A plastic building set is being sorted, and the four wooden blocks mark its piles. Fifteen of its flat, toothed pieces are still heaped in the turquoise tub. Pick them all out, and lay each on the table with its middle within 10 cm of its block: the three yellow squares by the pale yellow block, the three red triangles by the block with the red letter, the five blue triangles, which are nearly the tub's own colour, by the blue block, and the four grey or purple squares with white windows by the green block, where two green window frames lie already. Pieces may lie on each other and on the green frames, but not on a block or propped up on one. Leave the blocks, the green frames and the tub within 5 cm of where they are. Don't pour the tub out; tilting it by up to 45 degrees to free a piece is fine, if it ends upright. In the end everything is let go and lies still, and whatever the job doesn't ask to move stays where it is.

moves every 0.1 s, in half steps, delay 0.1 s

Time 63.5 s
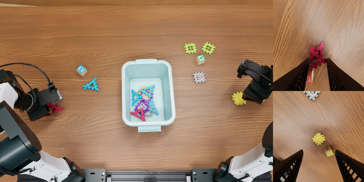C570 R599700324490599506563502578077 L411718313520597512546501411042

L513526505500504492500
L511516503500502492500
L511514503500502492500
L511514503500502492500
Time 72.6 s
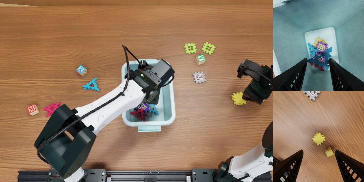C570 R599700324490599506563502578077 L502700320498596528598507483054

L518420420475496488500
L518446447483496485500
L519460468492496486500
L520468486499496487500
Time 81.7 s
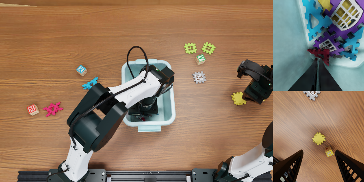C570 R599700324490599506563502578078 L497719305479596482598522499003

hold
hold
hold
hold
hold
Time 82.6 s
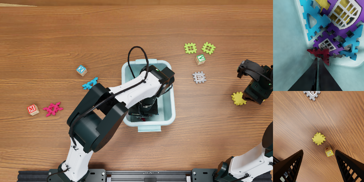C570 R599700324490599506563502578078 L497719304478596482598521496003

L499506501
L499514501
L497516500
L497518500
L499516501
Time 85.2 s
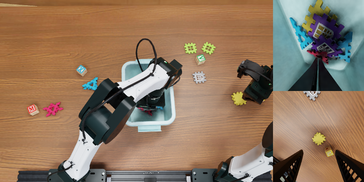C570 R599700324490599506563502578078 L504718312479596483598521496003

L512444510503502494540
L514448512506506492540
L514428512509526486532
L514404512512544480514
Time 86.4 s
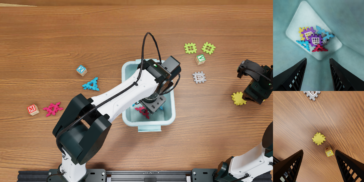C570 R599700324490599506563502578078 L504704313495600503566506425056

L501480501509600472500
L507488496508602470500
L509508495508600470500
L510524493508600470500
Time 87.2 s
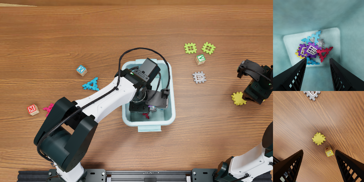C570 R599700324490599506563502578078 L504712315522598504484508402056

L522494485498524486500
L514494489497514489500
L512492492496508490500
L510492493495504491500
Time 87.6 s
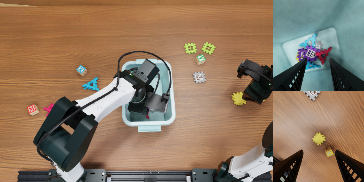C570 R599700324490599506563502578078 L505713314525597503473510404056

L511492495495502491500
L511490495495500491500
L510492496496500493500
L507492499
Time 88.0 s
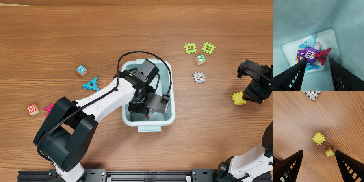C570 R599700324490599506563502578078 L505713313527596501471509405056

L504494502
L503494503
L501494501
L501494504
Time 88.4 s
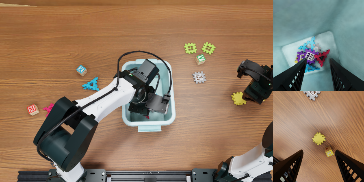C570 R599700324490599506563502578078 L506712312529596500471508405056

L501496504
L501494504
L501496504
L501496504
L501494504
L501496504
L501496504
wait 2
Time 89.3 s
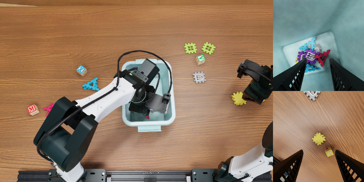C570 R599700324490599506563502578078 L507712313529596500471509405056

hold
L505482509504496499500
L510466516506492497500
L507442513504472502500
L498426507503452506500
L496434504501428510500
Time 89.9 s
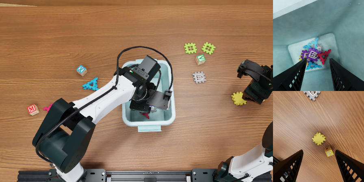C570 R599700324490599506563502578078 L507707314528596502477509403056

L496450504500412511500
L490478501497402514460
L486494502497396517460
L484498504497392517467
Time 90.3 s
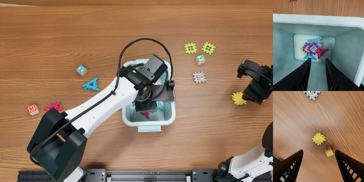C570 R599700324490599506563502578078 L506699313518598510521506402017

L486500505498390518484
L486506505498390518500
L486516505497390520500
L484520504497390520500
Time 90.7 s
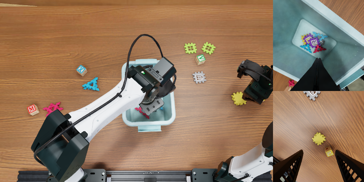C570 R599700324490599506563502578078 L505697311504599512565506424000

L486520505498390521500
L487524504500394520500
L490532504501396521500
L483558497499410523500
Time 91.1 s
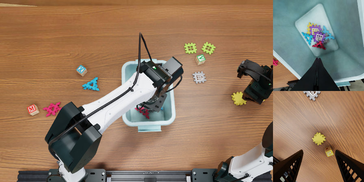C570 R599700324490599506563502578078 L504697311492599507591510460000

L478580491499424523500
L478582491498448518500
L479576490500466517500
L480560491500480514500
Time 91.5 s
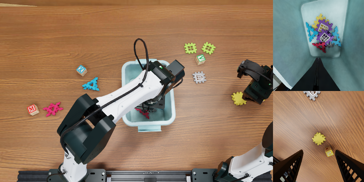C570 R599700324490599506563502578078 L503705310484599501599516493000

L479548490498488513500
L480538491498494513500
L480534491498496513500
L480532491498498513500
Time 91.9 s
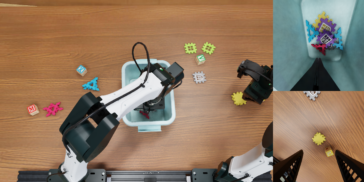C570 R599700324490599506563502578078 L503708310484599500599516499000

L482532492498498513500
L482532492498498513500
L482532492498498513500
L483526494497500511500
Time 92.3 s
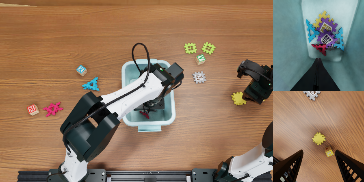C570 R599700324490599506563502578078 L503709310482598500598518500000

L490514496500500506500
L496504498
hold
hold
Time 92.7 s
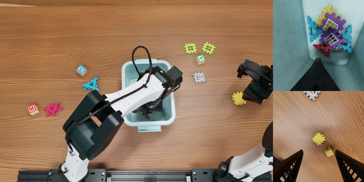C570 R599700324490599506563502578078 L501712309478598499598522500000

hold
hold
L503514500500500500514
L506530497500500500506
L502540496
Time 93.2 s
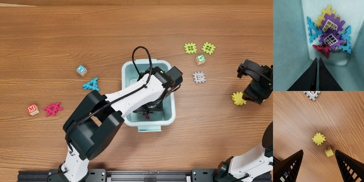C570 R599700324490599506563502578078 L501713309479598500598521500007

L497546494
L494536494
L496526496
L497514497
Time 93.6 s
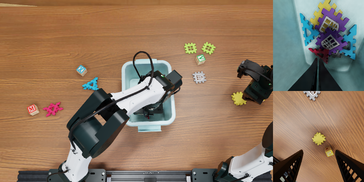C570 R599700324490599506563502578078 L502719309479598500598521500003

L497510497
L497510497
L497508497
L497508497
L497508497
L499508499
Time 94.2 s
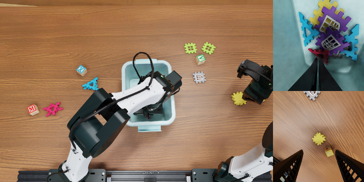C570 R599700324490599506563502578078 L501720309479598499598521500003

L499504499
hold
hold
hold
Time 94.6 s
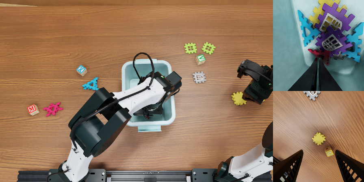C570 R599700324490599506563502578078 L501720309478598499598522500003

L501506501
L501514501
L500518500
L497520497
L499518499500500500500
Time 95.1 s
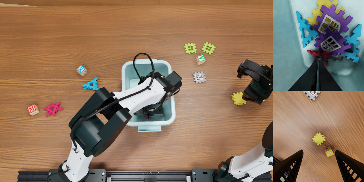C570 R599700324490599506563502578078 L502721309479598500598521500003

L501518501500500497500
L507518504503500494500
L513518507506502492500
L517518509506502489500
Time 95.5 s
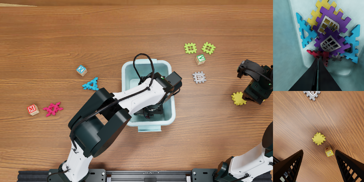C570 R599700324490599506563502578078 L502721310480598502598520501003

L518520505504502490500
L518520502503502489500
L518520499503502489500
L514520495499502490500
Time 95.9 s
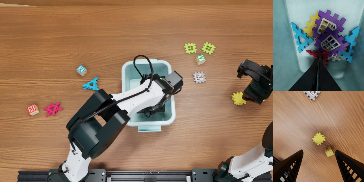C570 R599700324490599506563502578078 L506721314487599511599513501003

L512520492497502491500
L509520489494502494500
L505520487493502496500
L502520484492502497500
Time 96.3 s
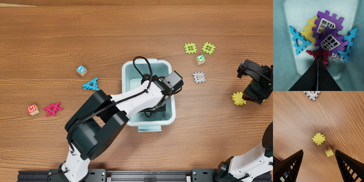C570 R599700324490599506563502578078 L507721315489599513599511502003

L503520486492502497500
L503514486492502497500
L503510486492502497500
L512490492493502496500
L518470499496502493500
L520452500497502491500
L523436503499502490500
L511440509499498487540
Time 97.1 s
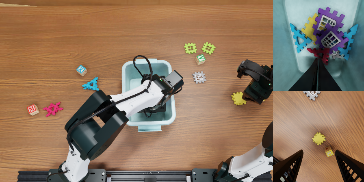C570 R599700324490599506563502578078 L506720313488599510599512501003

L500448511499496484540
L500440517499498470539
L499430523501500458522
L501450521498504452510
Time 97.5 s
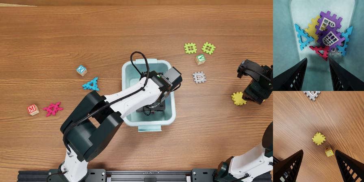C570 R599700324490599506563502578078 L505715315496600509600504504064

L507476516498508452500
L513496496495514463500
L517496481495516474500
L522482485498514480500
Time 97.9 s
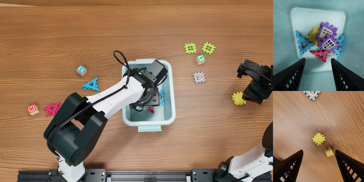C570 R599700324490599506563502578078 L505716317512599509599488504064

L517472495500510486500
L514468500502508487500
L511468503503508489500
L511468503503506489500
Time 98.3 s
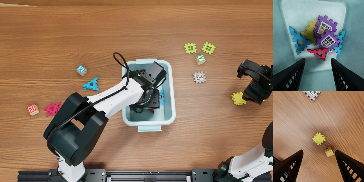C570 R599700324490599506563502578078 L506717315515599506599485502064

L511468503504506490500
L510474504504504490500
L506484503503504494500
L501494501
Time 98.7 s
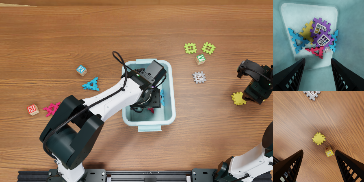C570 R599700324490599506563502578078 L508713315519598508598481499064

hold
hold
hold
hold
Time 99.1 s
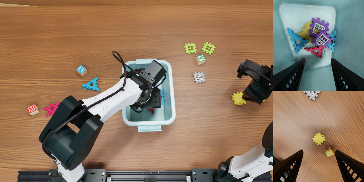C570 R599700324490599506563502578078 L508713315520598507598480498064

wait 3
L505484509503500497500
L512466516504500496500
L514440514510510496500
L515418513516522496500
L510430504526544498500
L506454497534564501500
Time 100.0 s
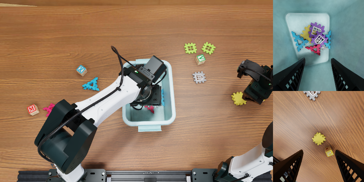C570 R599700324490599506563502578078 L508703317523597511597478489064

L503482492538578505500
L500504489541588508500
L503512489542592512500
L505512487545594512500
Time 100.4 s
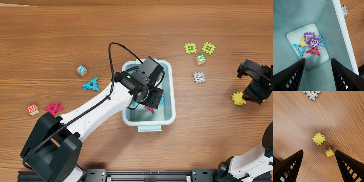C570 R599700324490599506563502578078 L509700317531593521585483450064

L507508487546596511500
L507508485546596511500
L507516485542592510500
L509526483538586508500
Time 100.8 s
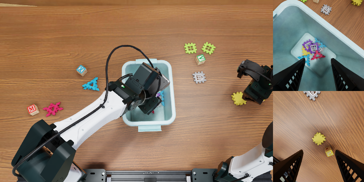C570 R599700324490599506563502578078 L510699318539588529559500419064

L508546482527568508500
L503564483518552508500
L500568486508534506500
L496572484498520507500
